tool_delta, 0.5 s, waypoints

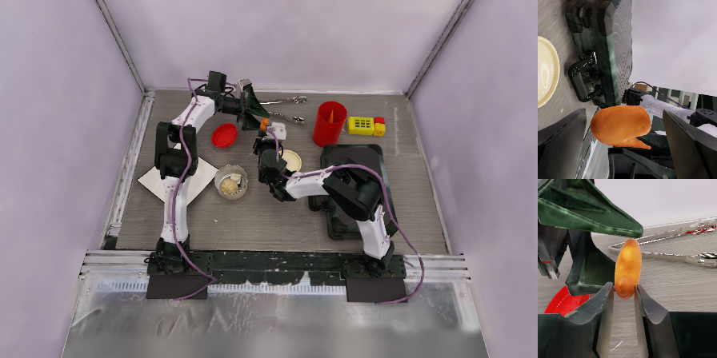R -4 800 601, -3 -6 100, 98 20 4, 18. L -6 800 648, 97 24 -1, 24 -97 -3, 67. Camera 981, 1 88 47, 100 -1 0

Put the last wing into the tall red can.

R546577513503464490485 L455456433552496517501
